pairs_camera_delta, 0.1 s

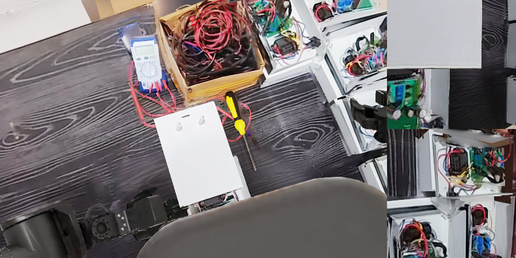R 352 -56 753, -19 -44 88, 96 -28 7, 49. L -29 171 805, 73 -7 68, 30 92 -23, 2. Camera 939, 0 -24 -97

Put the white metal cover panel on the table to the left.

R: position x=+0 y=+0 z=+0 grip=+1 | L: position x=-30 y=+10 z=-2 rotation rx=-0.2 ry=+0.1 rz=+0.1 grip=-2
